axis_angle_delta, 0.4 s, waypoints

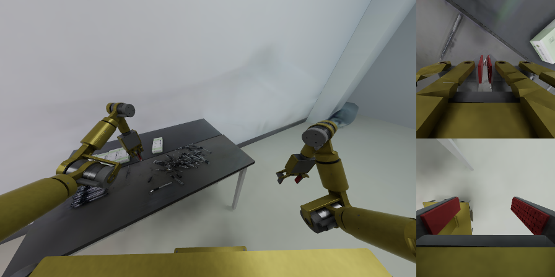R 414 -430 55, 1 -1 -100, 1 -100 1, 83. L 608 459 70, -1 1 -100, 85 -52 -1, 8. Base. Camera 58 -4 637, 80 0 -60, -2 -100 -2

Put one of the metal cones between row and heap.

right position: 0.0 0.0 0.0
left position: -1.9 3.5 -2.0; rotation: -0.07 -0.04 1.00 9.0; gripper: 0.3
base: 0.0 0.0 -0.2
